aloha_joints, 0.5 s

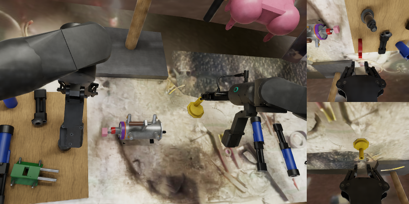R joints 108 49 -121 -108 -34 -19 53, 478 -207 101, 44 1 -90, -1 100 0, 28. L joints -118 41 126 -101 16 -35 -54, 460 186 134, 26 -3 -97, 10 100 0, 29. Camera 154 193 707, 43 -30 -85, -11 -95 28
[-2.064, 0.715, 2.204, -1.766, 0.284, -0.607, -0.939, 0.40, 1.880, 0.850, -2.118, -1.881, -0.588, -0.338, 0.931, 0.38]

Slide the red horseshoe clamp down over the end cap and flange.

[-2.064, 0.715, 2.204, -1.766, 0.285, -0.607, -0.939, 0.41, 1.849, 0.893, -2.147, -1.978, -0.708, -0.217, 0.927, 0.39]
